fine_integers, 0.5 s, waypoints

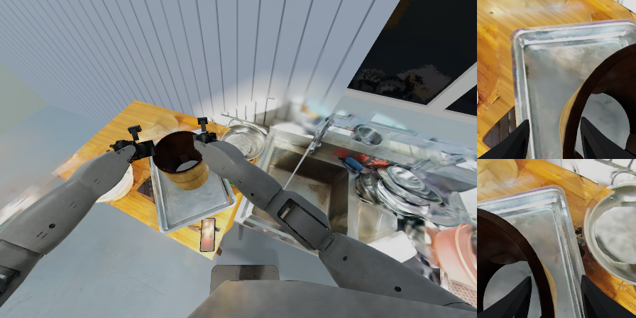R 695 221 551, 66 20 -72, 20 -98 -8, 45. L 630 473 558, 62 10 -78, 24 -97 7, 45. Base. Camera 160 60 1201, 55 -1 -84, 0 -100 1
69539,22081,55065,-27743,-2390,-10945,4513,62993,47280,55832,-29278,-4011,-10317,4544,0,0,0

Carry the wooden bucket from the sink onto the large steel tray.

69021,22847,54688,-27617,-2637,-10876,4628,62534,47005,55182,-29523,-3976,-10094,4618,0,0,-7
